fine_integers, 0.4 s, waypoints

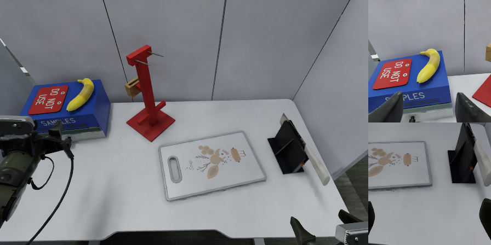R 102 -293 225, 85 8 -53, 12 -99 5, 100. L 298 339 311, 95 16 -28, 10 -98 -20, 50. Camera -11 -10 699, 63 2 -78, 1 -100 -2
10172,-29279,22522,-27250,-2050,-15178,9980,29820,33875,31061,-23523,479,-17304,5032

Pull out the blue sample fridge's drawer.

10172,-29279,22522,-27250,-2050,-15178,9980,36009,41420,17540,-26015,-638,-13971,5031
